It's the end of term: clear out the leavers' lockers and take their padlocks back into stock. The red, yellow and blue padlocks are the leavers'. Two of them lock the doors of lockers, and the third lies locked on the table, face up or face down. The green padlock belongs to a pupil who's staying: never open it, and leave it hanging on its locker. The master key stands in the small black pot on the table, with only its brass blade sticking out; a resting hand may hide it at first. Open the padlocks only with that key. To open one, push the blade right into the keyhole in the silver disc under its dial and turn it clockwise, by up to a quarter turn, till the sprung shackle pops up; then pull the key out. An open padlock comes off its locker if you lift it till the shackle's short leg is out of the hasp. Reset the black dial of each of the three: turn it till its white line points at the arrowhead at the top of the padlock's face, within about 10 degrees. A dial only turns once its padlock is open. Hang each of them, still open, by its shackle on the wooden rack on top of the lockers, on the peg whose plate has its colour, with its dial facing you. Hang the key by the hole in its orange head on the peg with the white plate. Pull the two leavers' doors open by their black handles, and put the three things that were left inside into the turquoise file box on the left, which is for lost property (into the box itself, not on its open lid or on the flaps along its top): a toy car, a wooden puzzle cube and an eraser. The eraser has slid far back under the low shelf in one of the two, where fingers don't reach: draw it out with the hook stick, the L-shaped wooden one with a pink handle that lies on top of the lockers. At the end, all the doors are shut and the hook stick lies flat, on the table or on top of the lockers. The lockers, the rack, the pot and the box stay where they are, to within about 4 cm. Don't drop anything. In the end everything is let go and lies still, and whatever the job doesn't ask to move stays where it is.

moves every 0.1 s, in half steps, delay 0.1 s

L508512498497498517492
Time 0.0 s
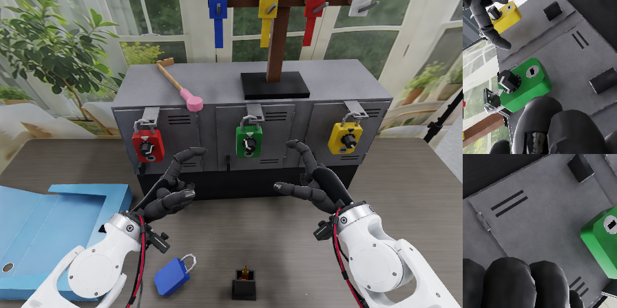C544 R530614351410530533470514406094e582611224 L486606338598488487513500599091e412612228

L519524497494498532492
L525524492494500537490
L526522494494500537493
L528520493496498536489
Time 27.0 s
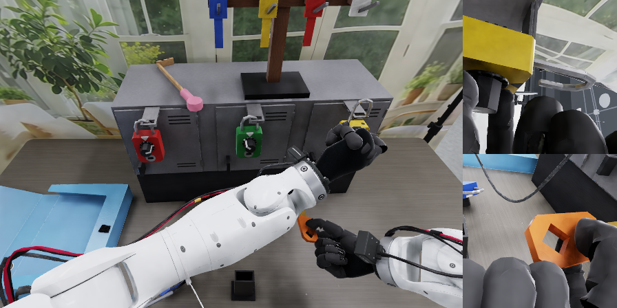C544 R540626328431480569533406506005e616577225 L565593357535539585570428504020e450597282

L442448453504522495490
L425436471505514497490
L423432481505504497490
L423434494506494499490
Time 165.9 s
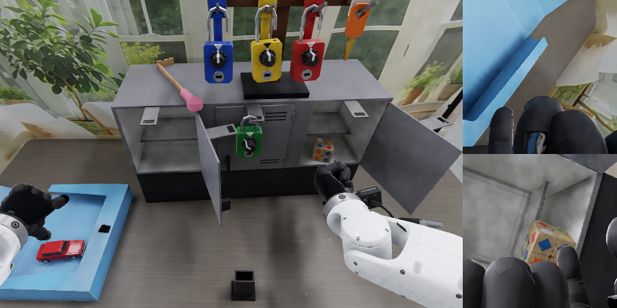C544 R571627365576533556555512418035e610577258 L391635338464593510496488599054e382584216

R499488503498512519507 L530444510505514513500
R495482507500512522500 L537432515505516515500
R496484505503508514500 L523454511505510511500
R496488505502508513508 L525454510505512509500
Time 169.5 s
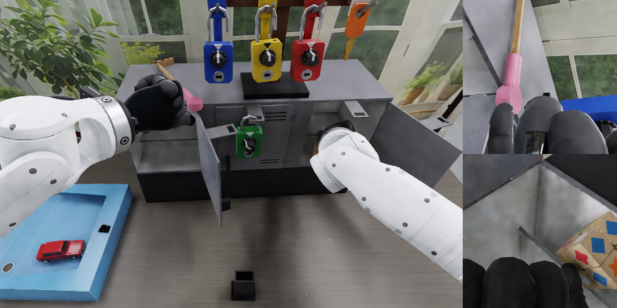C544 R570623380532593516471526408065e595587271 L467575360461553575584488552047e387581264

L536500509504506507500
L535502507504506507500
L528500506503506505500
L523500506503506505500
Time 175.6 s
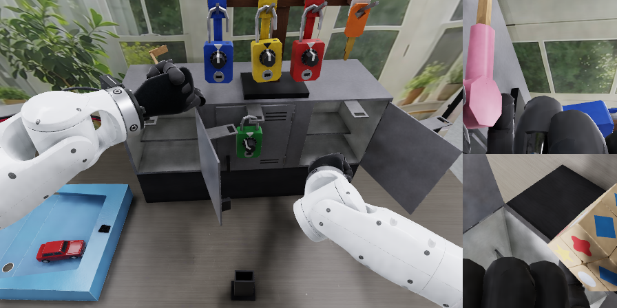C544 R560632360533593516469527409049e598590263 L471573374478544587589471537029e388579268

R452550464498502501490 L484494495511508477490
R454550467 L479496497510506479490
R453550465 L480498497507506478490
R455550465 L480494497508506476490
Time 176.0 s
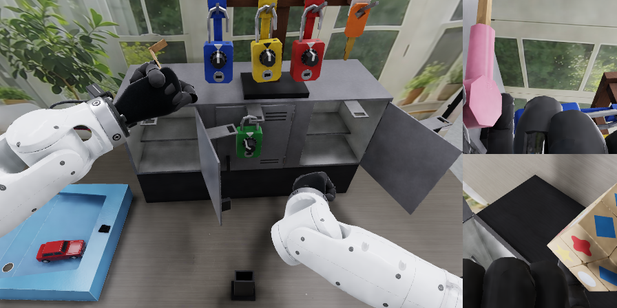C544 R551641353533593516468527409049e593596262 L469571372491540591585455528029e386581262

R455550465497500499490 L480496497507506478490
R455550465 L480496497507508478490
R452550464498502501490e455540478 L480494497509508478490
R455548465e454542472 L479496499507506478490
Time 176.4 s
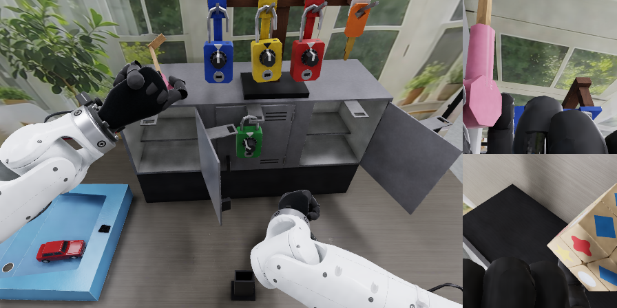C544 R543649347533593516467527409049e587601261 L465569371503534594577439520029e385583259

R460554464 L480496497509508473490
R462556470 L478494496511510468490
R475556481 L473500500509510464490
R488552490e468526472 L471500501509508464490
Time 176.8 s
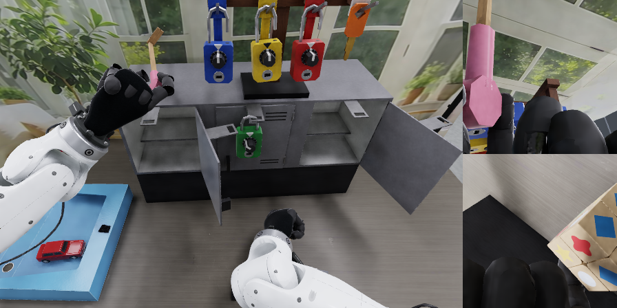C544 R535659342533593515466527410049e580607256 L461567369516526595563423510029e387587257

R500532496497502499516e474522471 L473504500507508465490
R501516493496504500516 L476504501507510465490
R500502500500502500510 L474504502507510465490
L472504503506510463490
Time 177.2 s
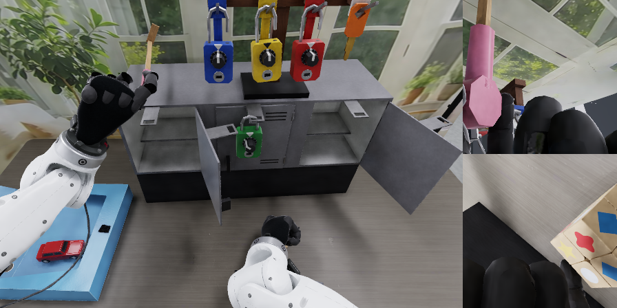C544 R535664341533593514466526410059e575610253 L457566369530514595541409500029e394594257

R499502498e491508482 L473504505504510464490
Re490510480 L475506504502510465490
R500504496 L475506504502510463490
R500500500 L478506505503510462490
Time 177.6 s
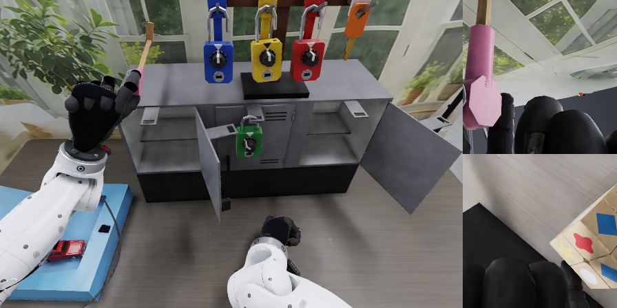C544 R535664341533593514466526410060e574611251 L451566369540501592515401495029e402600259

L478508505502510463490
L476506506502510463490
Re489508483 L477506503500510464490
Re488510481 L479506502500510464490
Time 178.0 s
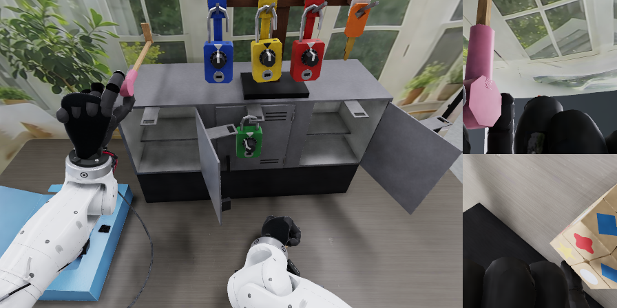C544 R535664341533593515466526410060e574612251 L447567369546488588487401494029e411605261

R498504496 L479508502500510464490
L479510502497510463490
L479510502497510463490
L479512502497510463490e553518498
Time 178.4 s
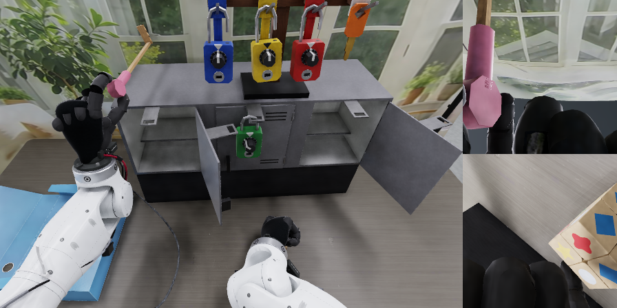C544 R534665341533593514466526410060e573613249 L442568369548477585461408497029e419608262

L479512504495510464490e553518493
L475512504494510462490
Re494506488 L477512503494510462490
Re493506486 L483510502495512464490
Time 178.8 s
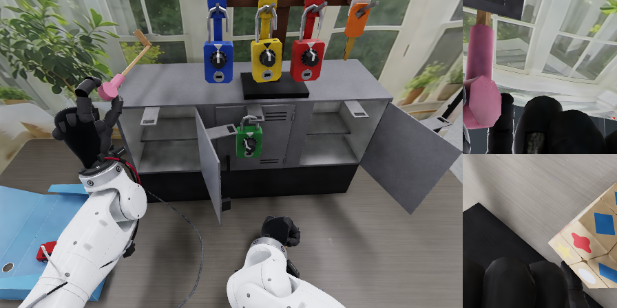C544 R534664341533593515466526410060e573613249 L437570370547466582438422504029e428611261

L490510503494512465490
L495510503493510463490e552514483
L499510503493512463490e557514480
L497510504491510464490
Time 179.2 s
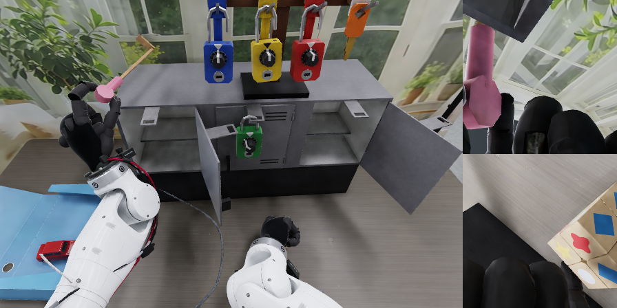C544 R534665341533593514466526410060e572613247 L435573371544459580420441514029e435613258

L498508505491510464490
L505508504491512464490
L505508504489512465490
L502508504487510466490
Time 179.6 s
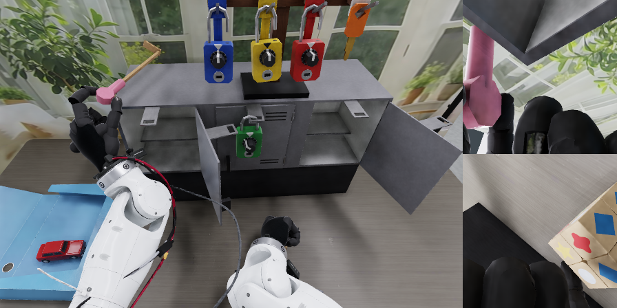C544 R534665341533593514466526410060e572613247 L435575373540454579410466525029e443615255

L500502500493506481490
hold
hold
hold
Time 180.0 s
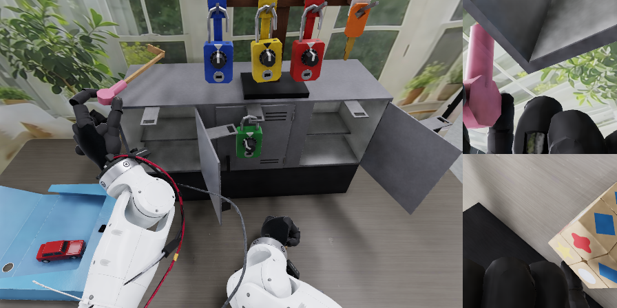C544 R534665341533593514466526410060e572614247 L435576373537453580407477530029e447615252

hold
L502504504495504485490
L503508505487508471490
L505506504487512466490
L501506502487512466490
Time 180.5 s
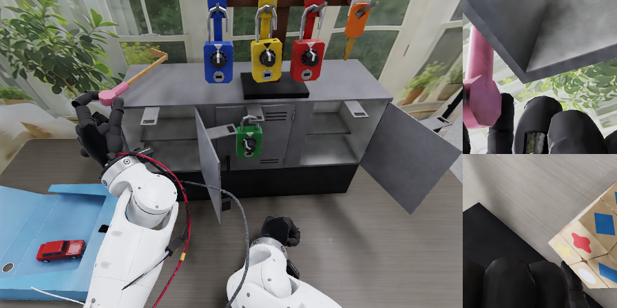C544 R534665341533593514466526410060e572614247 L435577374534453581407492535029e450615251

L500502500493506481490
L499496498
hold
hold
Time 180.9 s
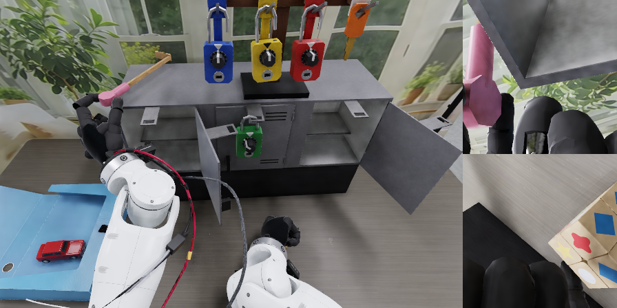C544 R534665341533593514466526410060e572613247 L435578374532453582408504538029e453615249

hold
R508470498499498498500 L502506499
R514442497501496497500 L502512499
R519426502504494498500 L500516500
R510454502 L501512502
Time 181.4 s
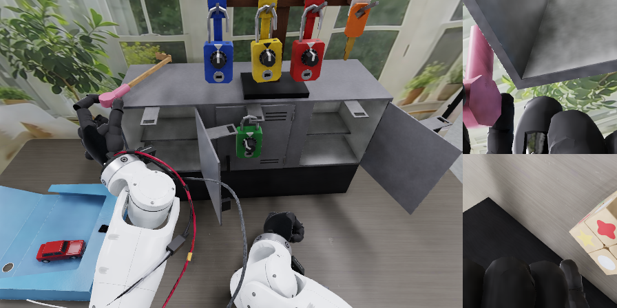C544 R536657340534593515468526409060e575612247 L435579374532453582408504539029e453615249

R532476497503492492494 L500512500
R557484489502484486494 L500514500
R571486484501480484500 L500516500
R571484484503480485496 L500512500500500500519
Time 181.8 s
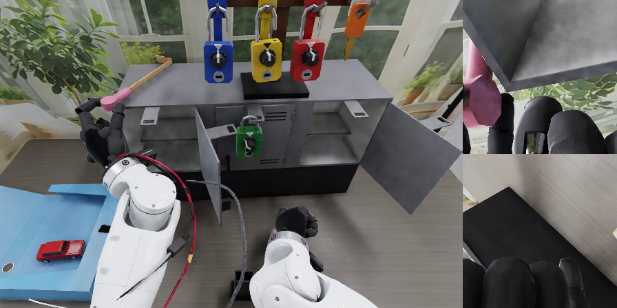C544 R544652339539590520478530407056e585608244 L435581374532453582408504539029e453615249

R573486485503480485495 L500506500500500500519e487502502
R572488483503480483500 L500502500500500500514e486502503
R573486485503480483495 L496510479499502507500
R573488485503480483495 L489518456499502512500
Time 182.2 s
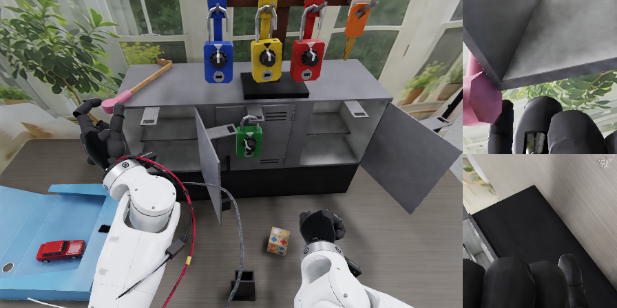C544 R558649337545585529496534406050e601598239 L434582373532453582408504539042e451616248

R573488485503480483500 L485526445500502513500
R572488483503480485496 L494512458500506518500
R573484485503480483495 L499500471499508525500
R573486485503482483500 L502490477502506526500
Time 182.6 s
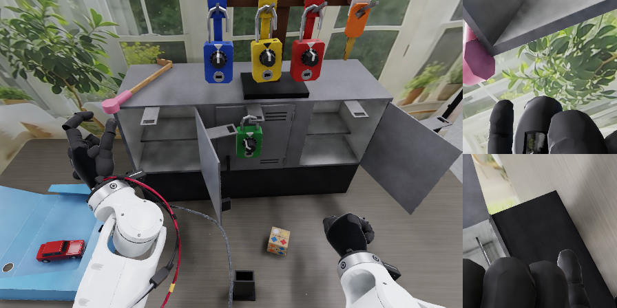C544 R572646334549578538515536408042e613583234 L432585365540457581409494541042e444618239

R572484488505480484495 L504492478502506526500
R575486489503480483495 L504494478500508527500
R575486489503482483500 L503494479500508527500
R573482490505480484495 L503492479502508526500
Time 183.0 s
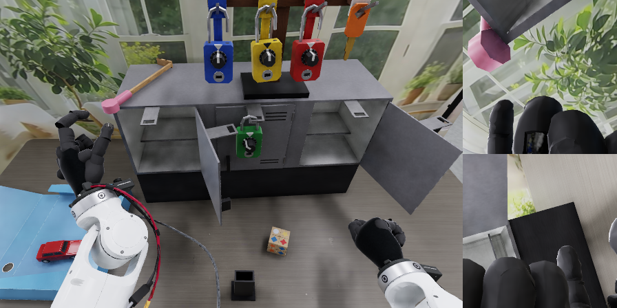C544 R586643332551571548533536413035e620567232 L432583360551465579414476545042e435618233

R575482489505480484495 L502492477502506526500
R573484490503482483500 L500494478502506526500
R571482491503480485494 L501494479500506527500
R574478491503478485494 L499494480500506527500
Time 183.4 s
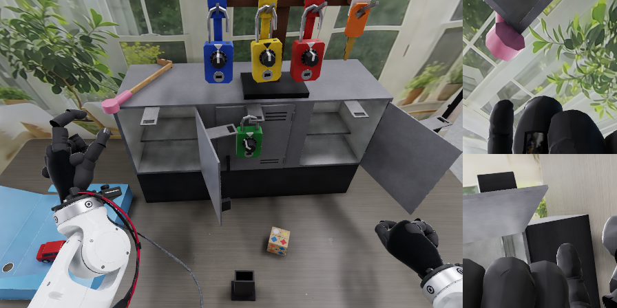C544 R599638331549564559550535421028e623554232 L432582356560474576422460548042e426617229

R572482492503482485500 L499492480502506526500
R571478493505482484494 L499494480500508527500
R572476495506478486494 L501494479500508527500
R572476495506480486500 L499492480502506526500
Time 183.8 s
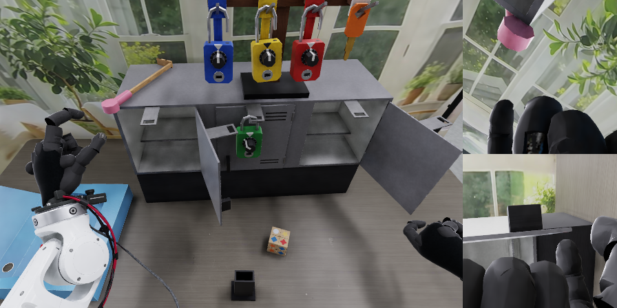C544 R612634330544557569565533432018e623546232 L432580352568486572433446552042e417614225

R572474500505480484494 L499492480500506527500
R572468504507476483494 L501492479500508531500
R562470507507482487500 L501494484501506524500
R555468515509480487500 L499494485500508527500
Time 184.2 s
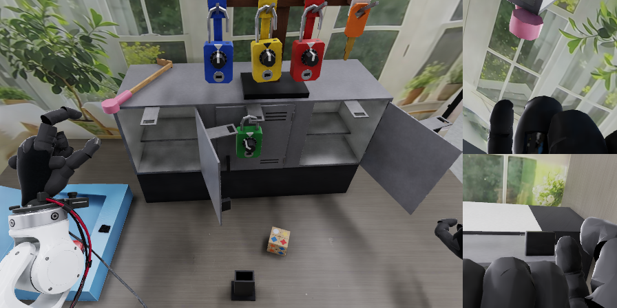C544 R625629329537550579579528446010e623545233 L432578348572499569448434554042e408609222

R551464521512472483500 L502494481500510536500
R546460537513474478491 L497490481500510540500
R533460548515474477491 L499492480499510538500
R504462561517476480500 L498492483500510536500
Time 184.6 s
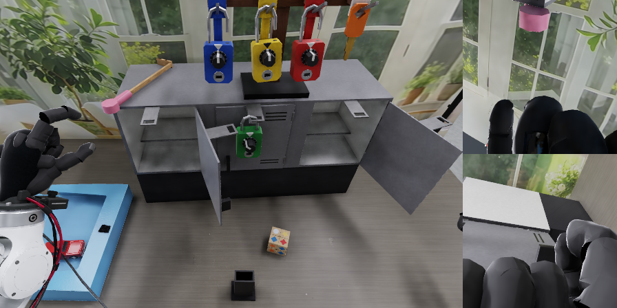C544 R632623333525541588592519465000e623552233 L432577345575518564469424557042e398603220

R486466570518482482500 L498494487500508531500
R478472558514486488500 L498496492499506525500
R473474557512488489500 L501496493498506523500
R466478560513486486500 L501496493499508525500
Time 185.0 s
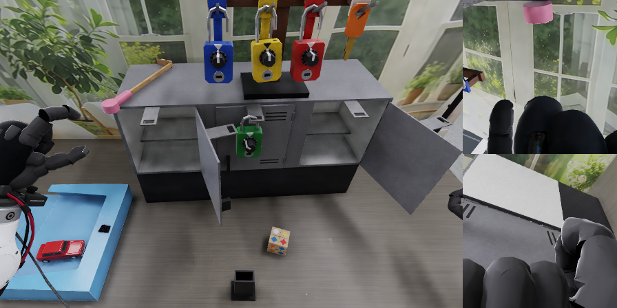C544 R629619344516531594598509480000e621563237 L432575342573533560489420559042e390595219

R458476564513484486500 L499494494501508524500
R475480544510490493500 L498498496499504516500
R462480522507494496500 L499500498499504521500
R442488505505494493500 L500498496499508530500
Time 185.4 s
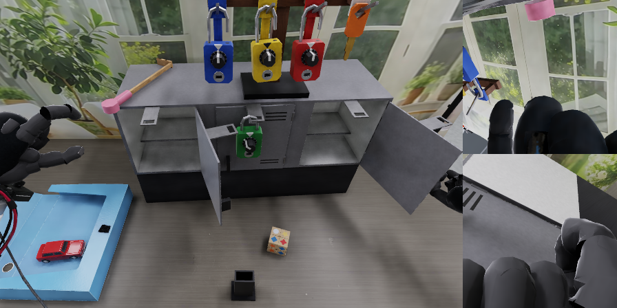C544 R622616354510523597599503489000e619568242 L432574341570544557503419559042e385590219

R447496498504494494500 L499494498499508525500
R447502484 L498496501500506522500
R438502475 L498498501500508527500
R436504472 L496498502499506525500
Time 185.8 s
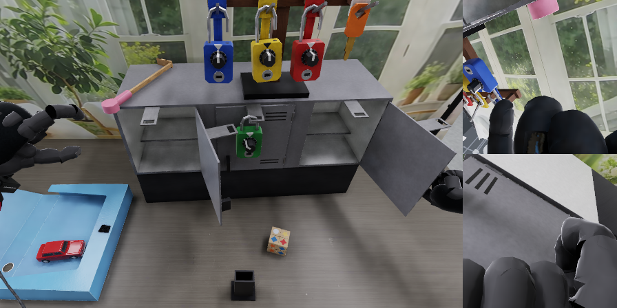C544 R612614354509520598600500491000e621563239 L432573341563556553521422558042e381584221

R433506478 L496498505499506525500
R429504484 L498498505498508528500
R433504487 L496496506499506525500
R434504493 L496494511499506525500
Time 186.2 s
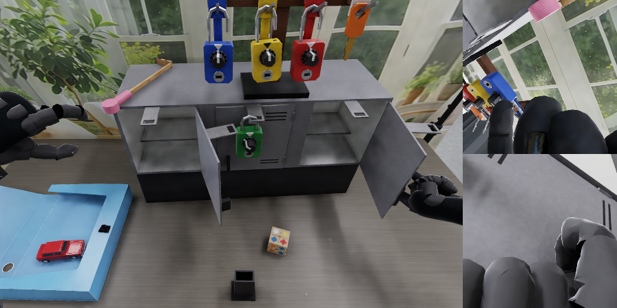C544 R599615350509520598600499491000e622557236 L432573341555568549539428557042e377577224

R429502502 L496496513499508530500
R435500504 L496494513502508526500
R435498513 L497496515501506524500
R433498523 L497500517500508527500
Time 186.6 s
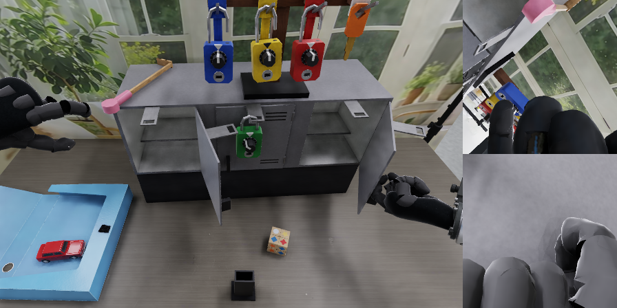C544 R586616351509521597600499492000e622558236 L432572344544577547554436555042e373569229

R437494525 L497498517499508525500
R443490533 L497498520499508525500
R443492542 L498500523500508527500
R447490541e480554522 L496500522501506524500
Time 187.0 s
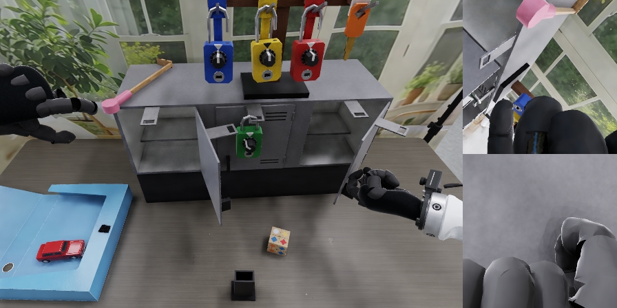C544 R574616357508522597600499492000e620565239 L433570347533583545568446550042e371554236

R455492548e476556528 L489512523498508530500
R461494556 L495510530498510530500
R465492554 L498502530500508527500
R470492556 L498502535500508527500
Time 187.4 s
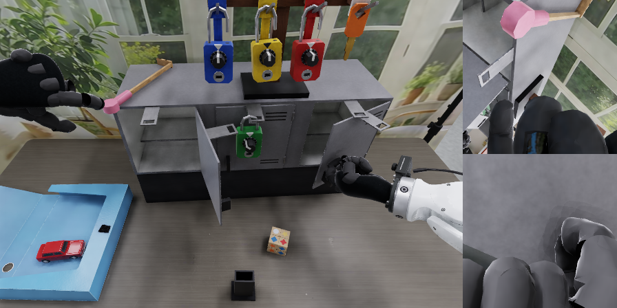C544 R565616366508521597600499492000e615575245 L432571353518588543580461546042e374528246

R476496555 L497502538501508529500
R484496544 L498500530501508524500
R490496530 L497502529500508522500
R496498522 L497500533501508524500
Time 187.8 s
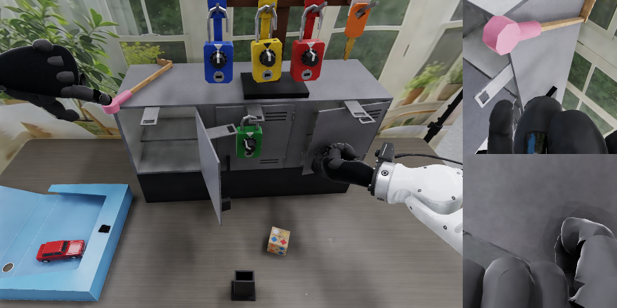C544 R561615376508521597600499492000e610581253 L432571359505590543588476540042e379518255

R496498518 L498500530501508524500
R496500511 L497500517500504513500
R498500510 L498500514501502511500
R498500510 L497500515500504513500
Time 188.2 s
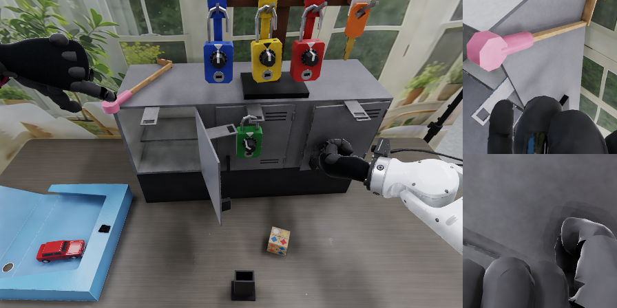C544 R560615379508521598600500492000e609582255 L432571364495590544592488536042e385513261

R498498510 L497500517500504513500
R497498508 L497500517501504511500
R497500508 L498500514499504512500
R498500510 L497500517500504513500
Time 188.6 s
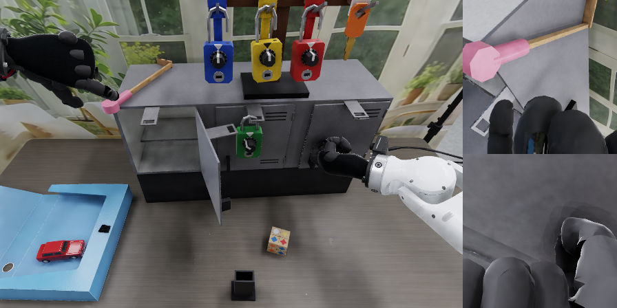C544 R560615380508521598600500492000e608583257 L432570367489589544594495533042e388511264

R497500508 L497500513500502509500
L498500505
hold
hold
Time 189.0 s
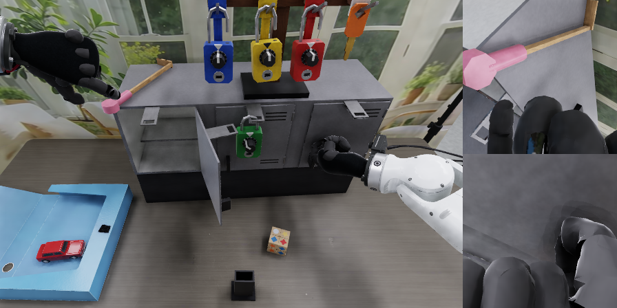C544 R560615381508521597600499492000e607583258 L432570369485588544595500532042e391510267

hold
L507518523500498500500
L520536544500496500500
L516530532
L505524511
L499524503
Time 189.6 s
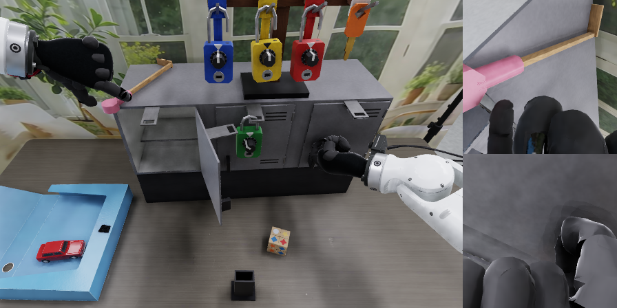C544 R560615381508521597600499492000e607583258 L435575374484589544594500534042e393512273

L498530501
L499532498
L499522498500498500479
L499510498500498500479
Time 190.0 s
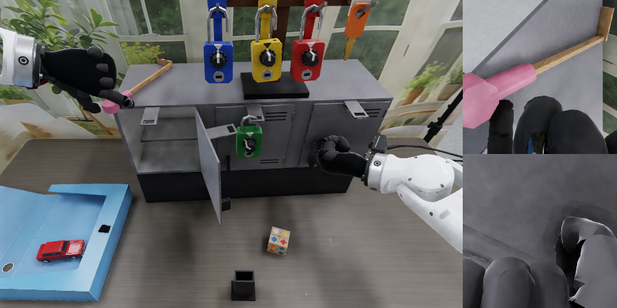C544 R560615381508521597600499492000e607583258 L435580375484588544594500534037e393514274

L499502498500500500493
hold
hold
hold
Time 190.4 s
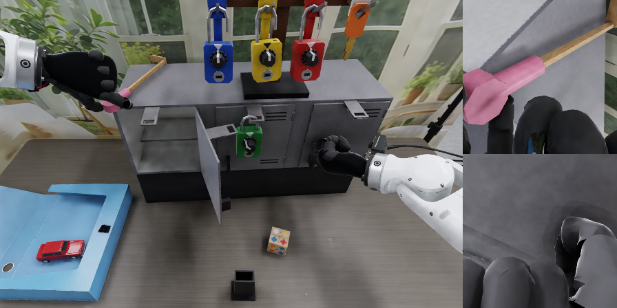C544 R560615381508521597600499492000e607583258 L435581374484588544594500534029e393514274

L497500499500500500474
hold
hold
hold
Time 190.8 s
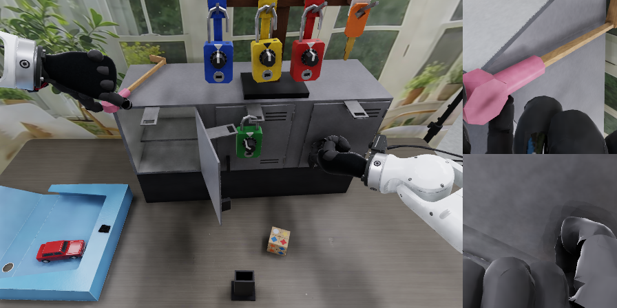C544 R560615381508521597600499492000e607583258 L435581374484588544594500534029e393513273

hold
L495470489
L489440479
L495450487
L501482497
hold
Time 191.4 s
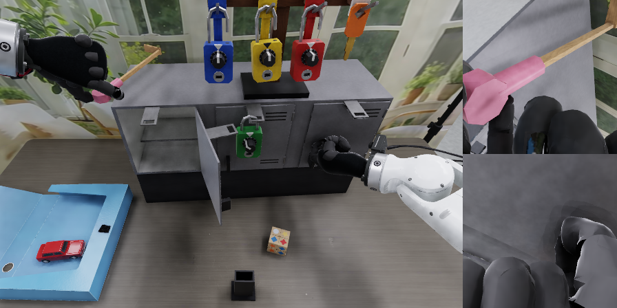C544 R560615381508521597600499492000e607583257 L433573372484588544594500534029e392511269

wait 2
R497498472501500502524
R495498442501500502524
R493502425500498500514
R493502452
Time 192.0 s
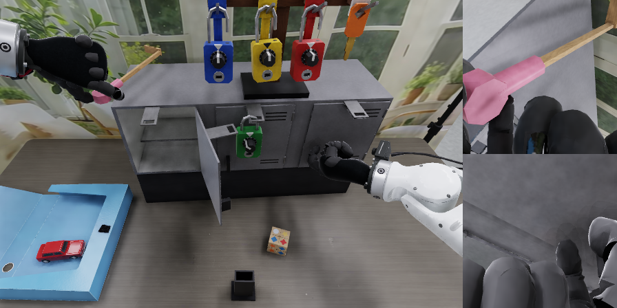C544 R559615374508520598600500492020e610581252 L433574372484588544594500534029e392511269

R472500463498496501500
R453496461501494502500
R440498452501492502500
R463502467
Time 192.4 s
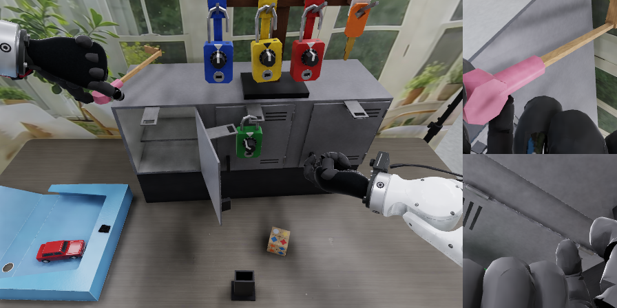C544 R553614366505520598600501495021e613579247 L433574372484588544594500534029e392511269

R460502469498496501494
R451500465500496500494
R434500455501492502500
R459502472498494501500
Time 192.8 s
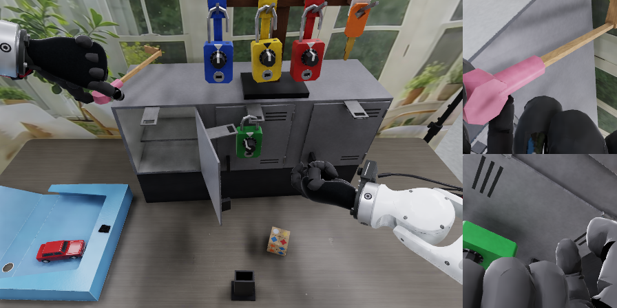C544 R543614359502520598600501498018e614579245 L433574372484588544594500534029e392511269

R458502474498494501500
R444500470501494502500
R430500464501492502500
R454502476498494501500
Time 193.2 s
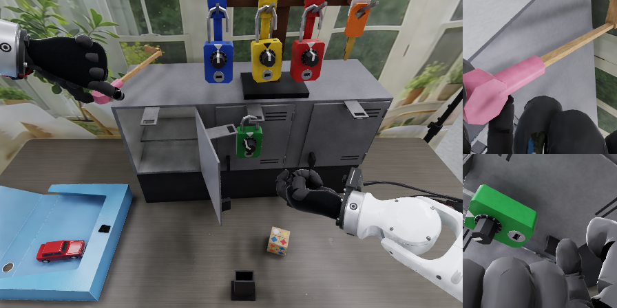C544 R533614353498520598600501502018e613580245 L433574372484588544594500534029e392511269

R452500484498492501492
R438500484500492500492
R428496483501490502500
R452498489501494502500
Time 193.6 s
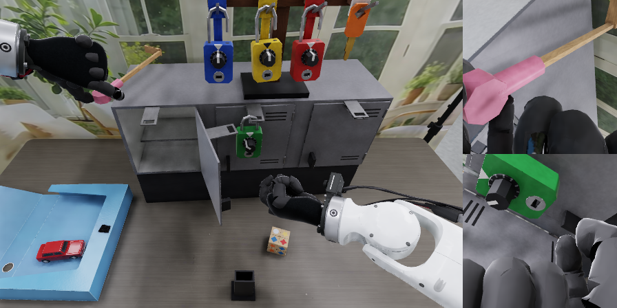C544 R522615350493521598600501507007e611584247 L433574372484588544594500534029e392511269

R461498498500494500494
R461500502499494498494e488506524
R463500503e489504526
R471500504500496500500
